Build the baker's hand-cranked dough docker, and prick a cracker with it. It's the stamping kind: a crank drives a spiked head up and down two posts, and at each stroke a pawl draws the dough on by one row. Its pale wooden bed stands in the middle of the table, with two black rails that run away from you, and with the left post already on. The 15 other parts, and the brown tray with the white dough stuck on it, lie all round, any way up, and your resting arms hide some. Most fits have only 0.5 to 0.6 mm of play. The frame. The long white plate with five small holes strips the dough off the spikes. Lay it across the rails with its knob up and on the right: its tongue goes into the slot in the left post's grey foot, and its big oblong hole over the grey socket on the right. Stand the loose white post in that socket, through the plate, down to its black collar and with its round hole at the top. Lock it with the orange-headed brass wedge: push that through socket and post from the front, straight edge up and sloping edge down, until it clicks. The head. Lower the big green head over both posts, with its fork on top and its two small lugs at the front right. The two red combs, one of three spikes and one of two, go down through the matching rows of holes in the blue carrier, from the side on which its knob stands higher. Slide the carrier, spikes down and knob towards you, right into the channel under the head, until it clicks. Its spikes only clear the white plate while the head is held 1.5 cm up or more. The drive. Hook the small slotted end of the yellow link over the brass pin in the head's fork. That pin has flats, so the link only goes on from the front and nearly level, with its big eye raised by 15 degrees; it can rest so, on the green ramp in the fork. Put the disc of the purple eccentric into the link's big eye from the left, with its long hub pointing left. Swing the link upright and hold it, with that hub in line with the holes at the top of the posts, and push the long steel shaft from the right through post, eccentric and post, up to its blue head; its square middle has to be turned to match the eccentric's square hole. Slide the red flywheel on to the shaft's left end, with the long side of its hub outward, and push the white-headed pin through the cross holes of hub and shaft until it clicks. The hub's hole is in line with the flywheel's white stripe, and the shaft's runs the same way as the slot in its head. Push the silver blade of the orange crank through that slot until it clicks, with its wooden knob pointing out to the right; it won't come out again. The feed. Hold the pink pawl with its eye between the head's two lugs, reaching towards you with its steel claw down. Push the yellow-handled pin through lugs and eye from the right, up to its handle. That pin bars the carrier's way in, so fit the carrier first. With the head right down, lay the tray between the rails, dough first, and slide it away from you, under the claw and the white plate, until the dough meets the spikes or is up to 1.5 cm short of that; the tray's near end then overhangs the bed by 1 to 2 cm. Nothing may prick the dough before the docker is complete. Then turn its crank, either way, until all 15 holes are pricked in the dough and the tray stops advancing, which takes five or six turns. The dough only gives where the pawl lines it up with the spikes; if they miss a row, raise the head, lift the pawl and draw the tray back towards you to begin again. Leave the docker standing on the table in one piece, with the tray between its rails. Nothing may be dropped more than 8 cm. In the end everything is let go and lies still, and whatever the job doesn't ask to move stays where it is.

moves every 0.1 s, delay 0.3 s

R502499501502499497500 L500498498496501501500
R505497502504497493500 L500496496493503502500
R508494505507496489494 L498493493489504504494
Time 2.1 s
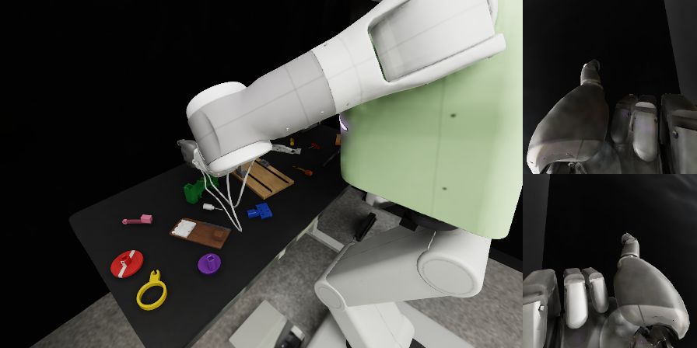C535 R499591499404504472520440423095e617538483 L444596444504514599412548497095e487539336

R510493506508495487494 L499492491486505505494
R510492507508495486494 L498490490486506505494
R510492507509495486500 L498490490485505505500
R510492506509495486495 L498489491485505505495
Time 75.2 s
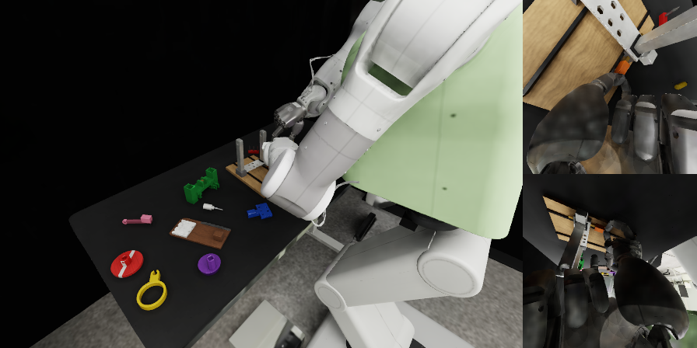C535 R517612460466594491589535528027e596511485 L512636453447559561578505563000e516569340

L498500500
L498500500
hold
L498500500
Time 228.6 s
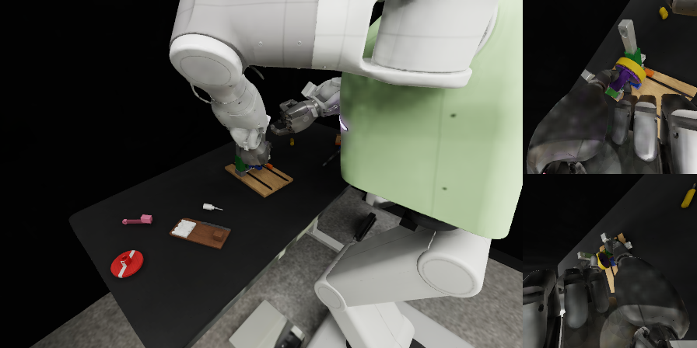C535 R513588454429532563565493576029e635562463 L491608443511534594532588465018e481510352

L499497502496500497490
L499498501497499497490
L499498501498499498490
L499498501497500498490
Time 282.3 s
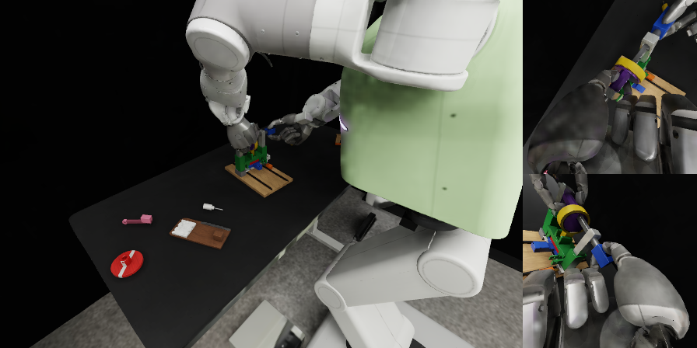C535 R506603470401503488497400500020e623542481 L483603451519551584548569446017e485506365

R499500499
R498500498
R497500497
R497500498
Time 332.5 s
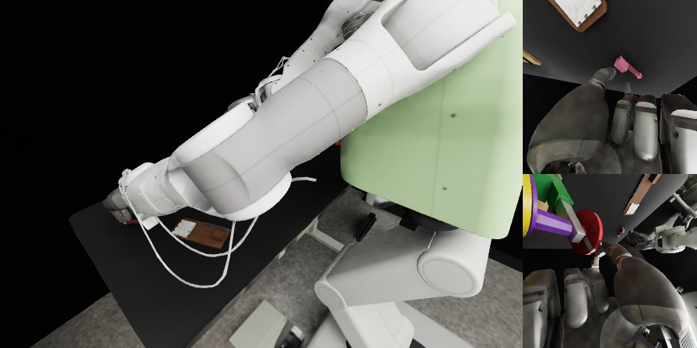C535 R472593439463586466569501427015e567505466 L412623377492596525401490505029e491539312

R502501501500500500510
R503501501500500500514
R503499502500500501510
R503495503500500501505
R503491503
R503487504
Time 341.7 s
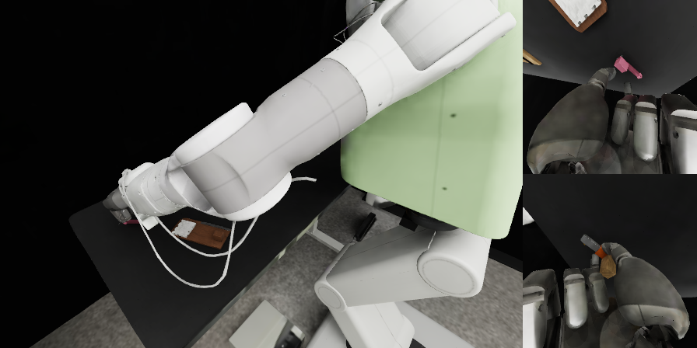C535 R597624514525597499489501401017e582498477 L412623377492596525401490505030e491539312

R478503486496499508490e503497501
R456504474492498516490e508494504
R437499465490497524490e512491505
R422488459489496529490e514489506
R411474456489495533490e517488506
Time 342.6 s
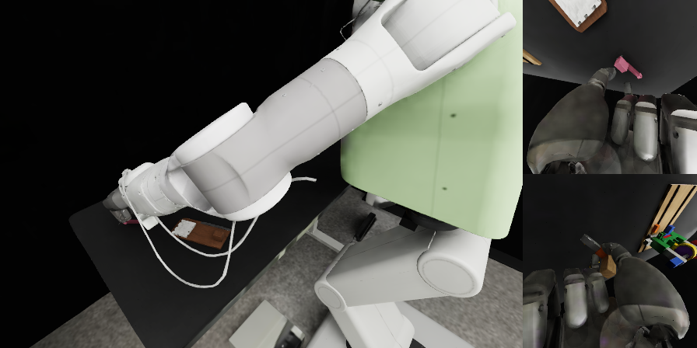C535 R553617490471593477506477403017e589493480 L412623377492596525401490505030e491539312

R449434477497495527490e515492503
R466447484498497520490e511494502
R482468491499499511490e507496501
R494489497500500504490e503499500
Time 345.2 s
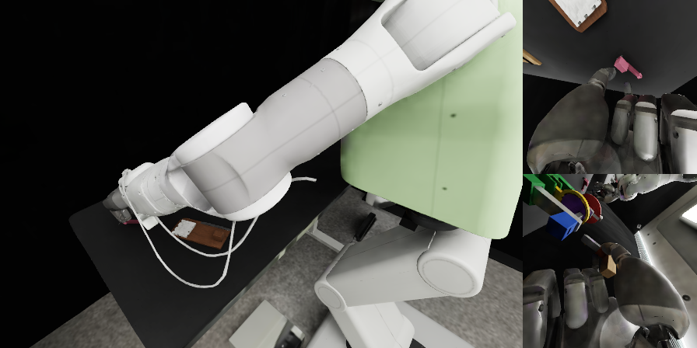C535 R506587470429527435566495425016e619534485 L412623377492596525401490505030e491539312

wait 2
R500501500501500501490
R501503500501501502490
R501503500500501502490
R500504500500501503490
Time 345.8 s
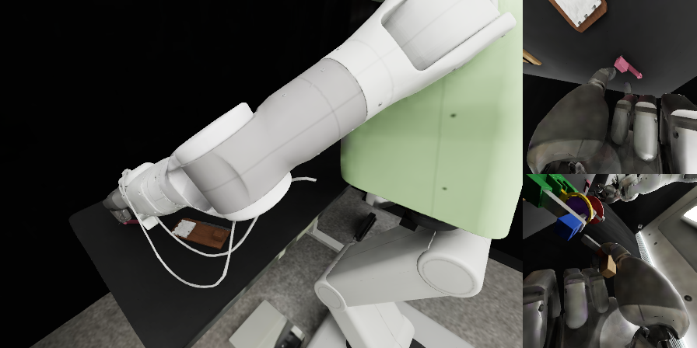C535 R507588471429527435566495425016e620534485 L412623377492596525401490505030e491539312

R500503500500502503490e504513494
R500503500500502502490e506513494
R502505500
hold
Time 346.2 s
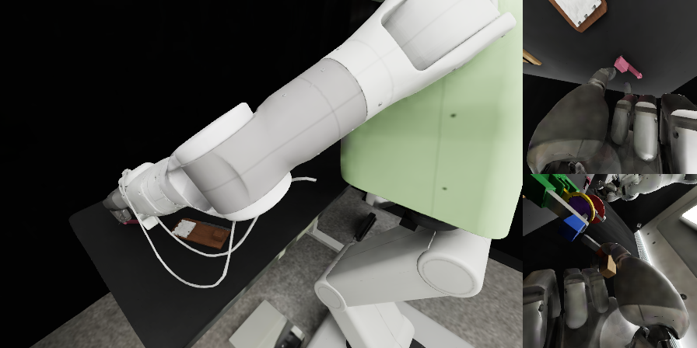C535 R507589471427525437565498424016e620536484 L412623377492596525401490505030e491539312

hold
hold
R500501500
R500503500
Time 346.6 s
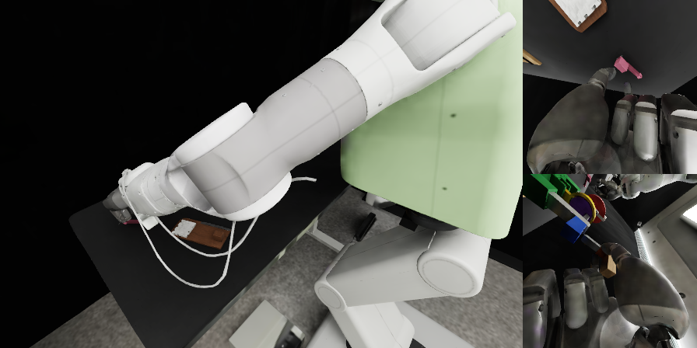C535 R507590471426524438564498423016e621539482 L412623377492596525401490505030e491539312

R499504500
R499503500
R500503500e504509495
R500504500e505511494
R502507500
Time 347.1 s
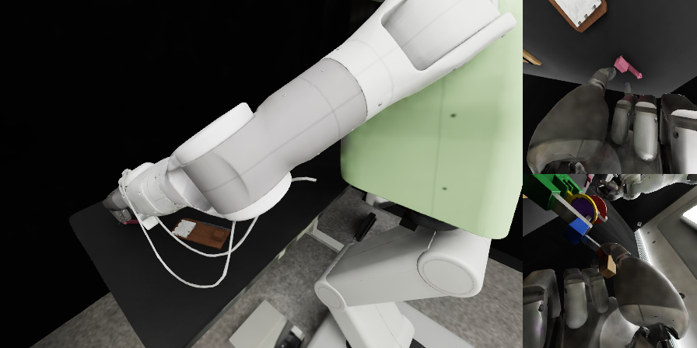C535 R507591471425524438564499423016e621540482 L412623377492596525401490505030e491539312

R501504500
hold
hold
hold
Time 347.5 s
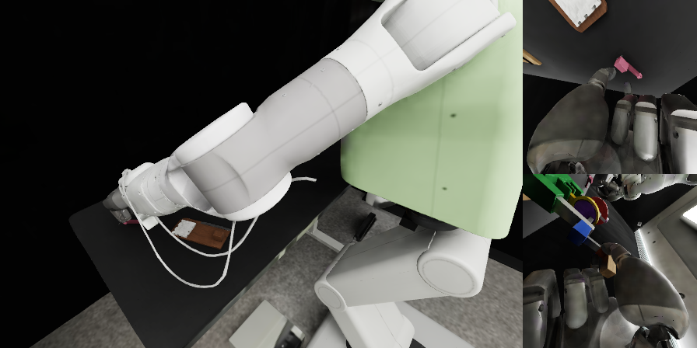C535 R507592471425524438564499423016e622543481 L412623377492596525401490505030e491539312

hold
R500503500
R500506500500501501490
R500506500
R500505500
R500506500e503509494
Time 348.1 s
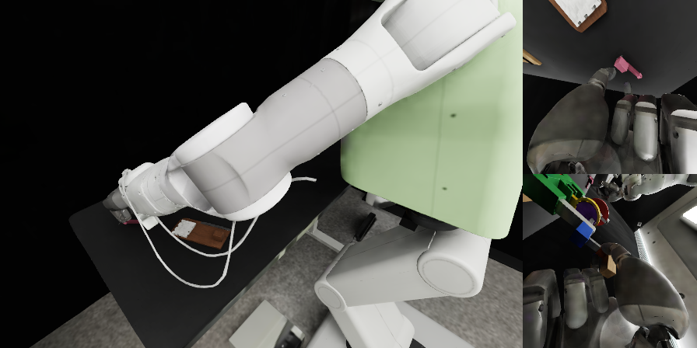C535 R507593471425524438564499423016e622544480 L412623377492596525401490505030e491539312

R500506499e504510494
R501507499
R500504500
R500503500
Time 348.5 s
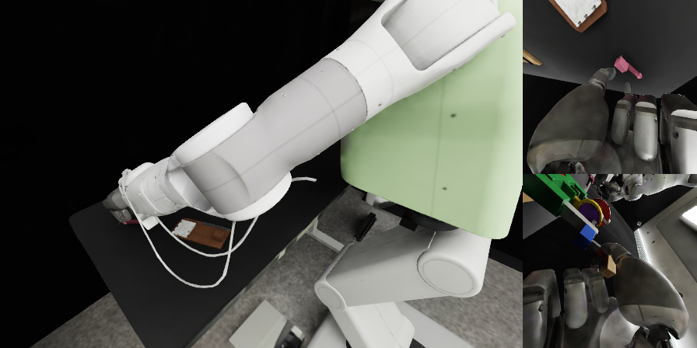C535 R507595471425523438563500423016e622546479 L412623377492596525401490505030e491539312

R500504500
R500504500e503508494
R500503500e504509494
R501504499
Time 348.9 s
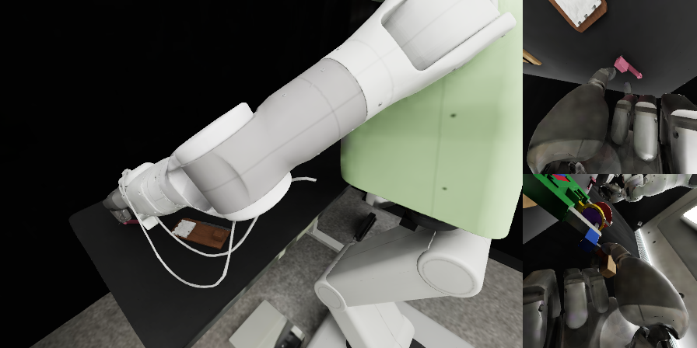C535 R507597471425523438563499422016e622548478 L412623377492596525401490505030e491539312

R500503500
R500504500
R500504500
R500504500
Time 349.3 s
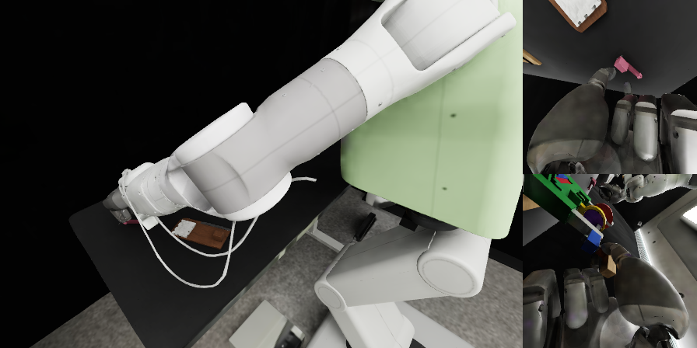C535 R507598471425523438563499422016e622550476 L412623377492596525401490505030e491539312

R500503500e503508494
R500502500e505508494
R501503499
R501502499
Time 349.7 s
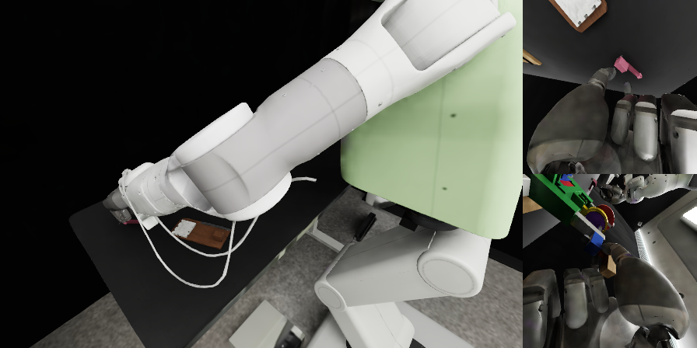C535 R507599471425523438563500423016e622551475 L412623377492596525401490505030e491539312

R501502500
R500502500
R500502500
R501502500
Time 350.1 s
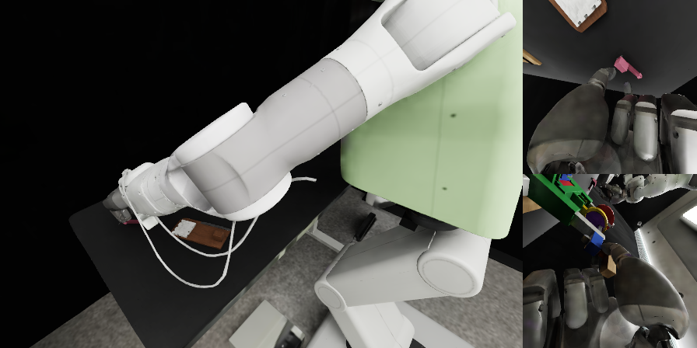C535 R507599471425523438563500422016e623553474 L412623377492596525401490505030e491539312

R501502500
R501502500
R501502500500500499514
R501503500500500499510
R502504500500500499516
R503503500500500500510
R505501503500500500505
R506499505e508504497
R504499504e507505495
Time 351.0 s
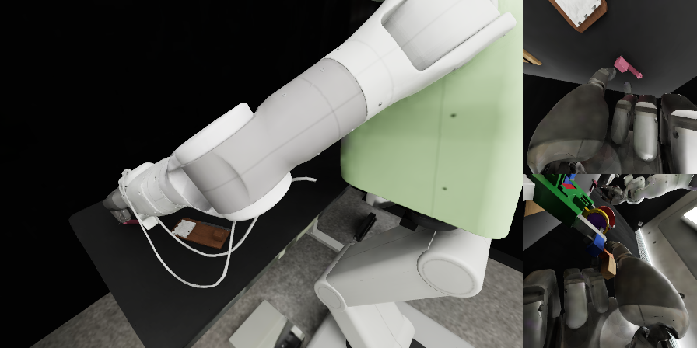C535 R507601471425523438563499422027e623553474 L412623377492596525401490505030e491539312

R504501502
R504499503
R504499504
R504499504
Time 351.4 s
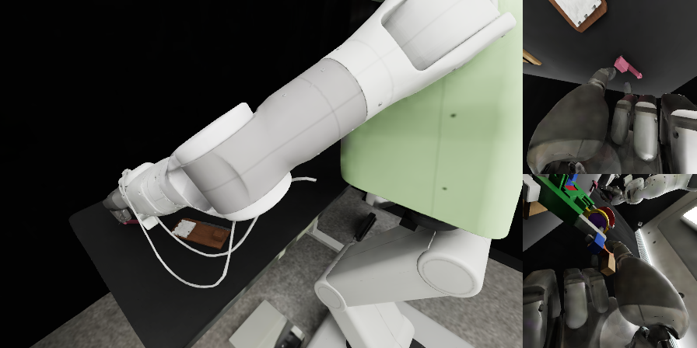C535 R509601472425523438563499423030e625554473 L412623377492596525401490505030e491539312

R503499503
R502500503e504505495
R502500503e504506494
R503503501
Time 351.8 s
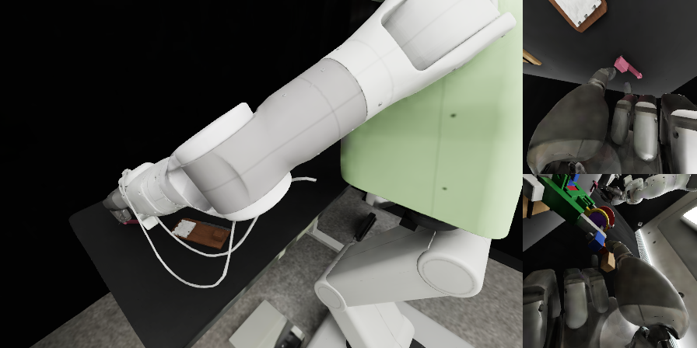C535 R511601474425524438563499422030e627554473 L412623377492596525401490505030e491539312

R503501502
R503500502
R503501503
R502501503
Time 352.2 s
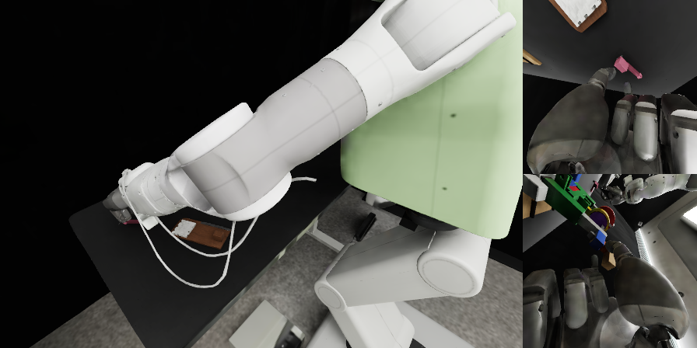C535 R512601475425524438563499422030e628555472 L412623377492596525401490505030e491539312

R502500502
R502500502e504505495
R503501503e504506494
R503503501
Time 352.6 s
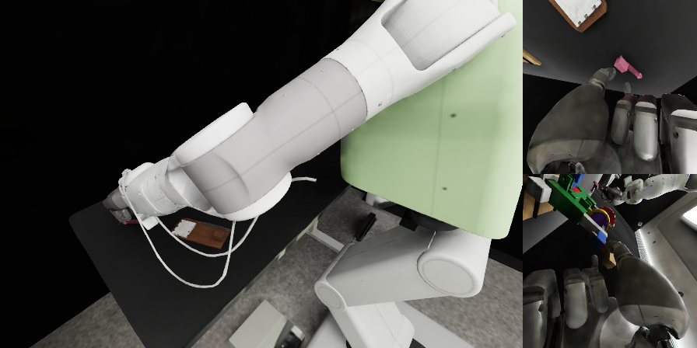C535 R513601476425524438563499423030e628555472 L412623377492596525401490505030e491539312

R502500501
hold
hold
hold
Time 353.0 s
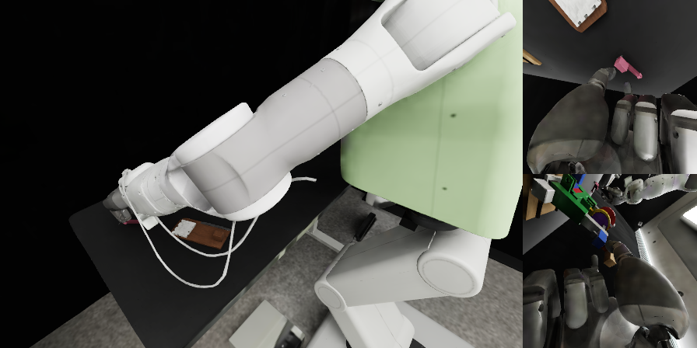C535 R514602476425524439563499422030e630556470 L412623377492596525401490505030e491539312

hold
L500506502501499500513
L499512503502499501513
L500508503501500500507
L500508503501500500500
L499511503
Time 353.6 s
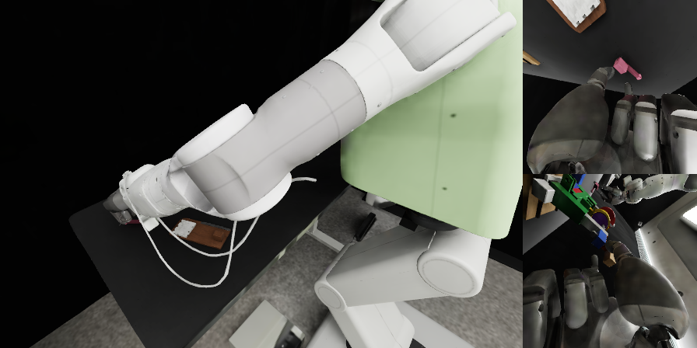C535 R514602477425524438563499422030e630556470 L411625378491596526401489504038e491540313

L500507502
L500508502
L499512503
L500509504
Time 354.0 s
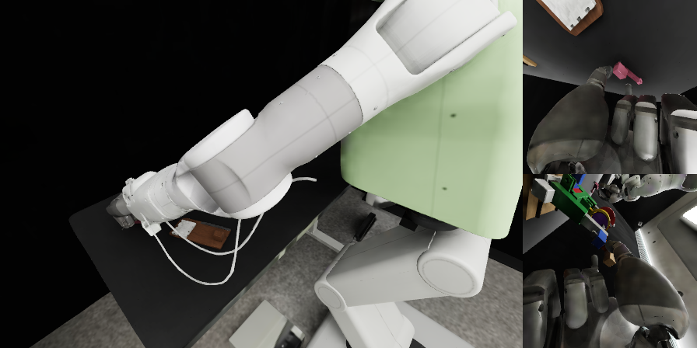C535 R514602477425524438563499422030e630556470 L411629379491596528401489504042e492543317

L500506503
L500506502
L500505502
L500503501
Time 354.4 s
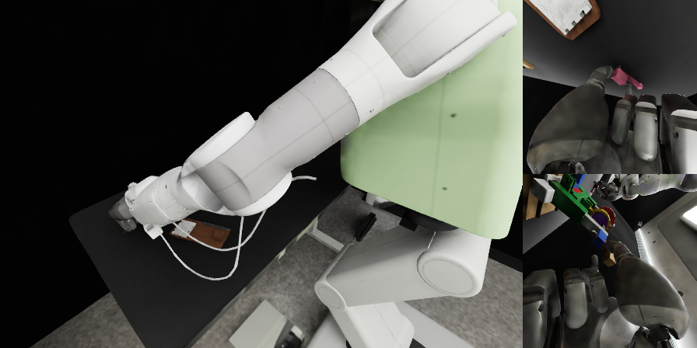C535 R514602477425524438563499422030e630556470 L411632379491596528401489504042e492545320

L499501502501500500490
L499500502501500500490
L499500503500499501485
L499500502500499501489
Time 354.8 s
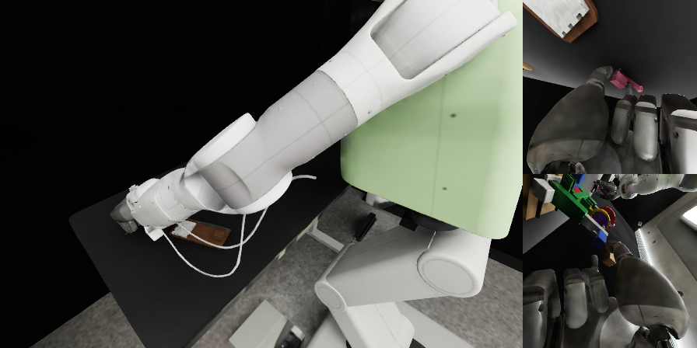C535 R514602477425524439563499422030e630556470 L411634380491596528401489504041e493547322

L500500501500500500475
L500500501500501500478
L500500501500501500478
L500500500500500500478
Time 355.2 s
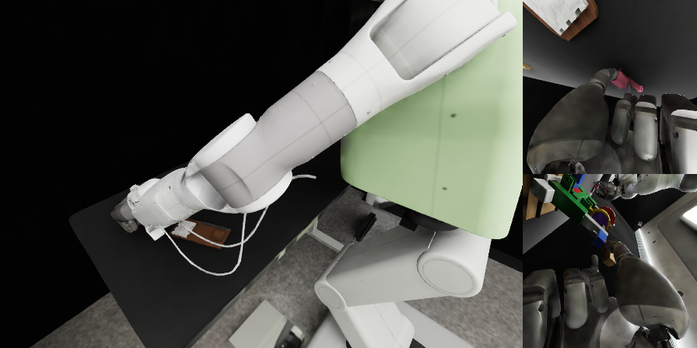C535 R514602477425524439563499422030e630556470 L410634381490595528401488503025e493547323

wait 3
L500493500
L500486500
L499477499
L499471499
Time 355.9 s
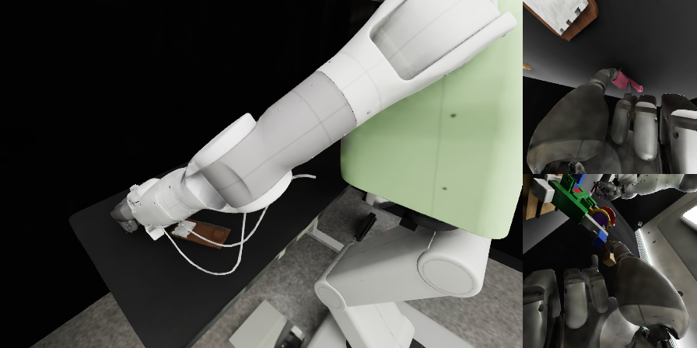C535 R514602477425524439563499422030e630556470 L411634381490595528401489504025e493546322

L498475498
L499482498
L499491499
L499497499
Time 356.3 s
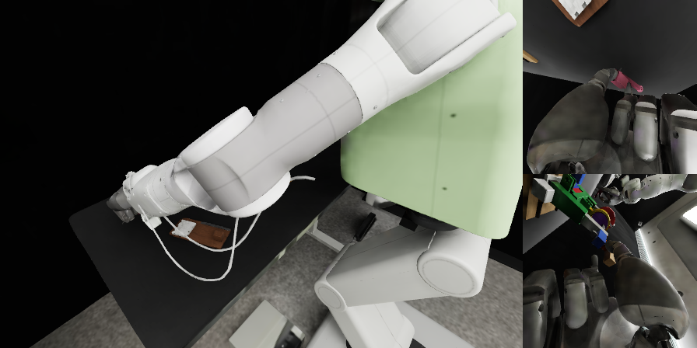C535 R514602477425524439563499422030e630556470 L411624381490595528401489504025e491542316

hold
hold
hold
R502501503496501499500e502501499
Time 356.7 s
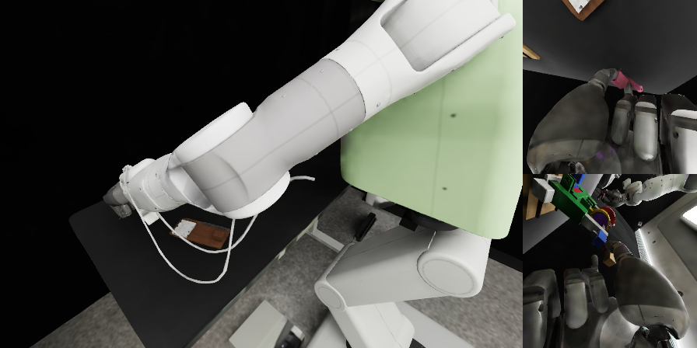C535 R514602477425524439563499422030e630556470 L411621381490595528401488504025e491540313

R509502509487504498500e508501497
R518504514479507497500e515501496
R522505515475508496500e518500495
R521504514477506497500e517500495
R514502509486504499500e511500497
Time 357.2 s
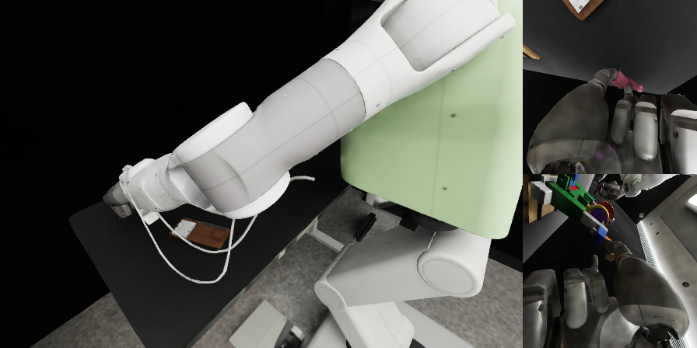C535 R517602479422516439560487421030e632556470 L411621381490595528401488504025e491539313

R505501503495502500500e504500499
hold
hold
hold
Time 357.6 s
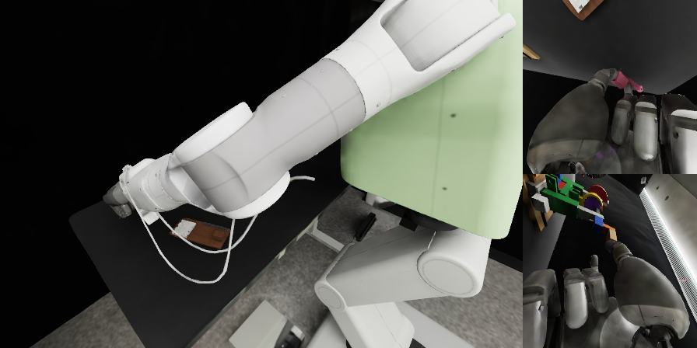C535 R524603484418502443553464423030e638556468 L411621381490595528401488504025e491539313

hold
Re500500500
R500498501498501500500e500500500
R499496503496502501500e500500500
R498495505495503502500e499501500
R497493507494504503500e499501499
R497491508492504504500e499502499
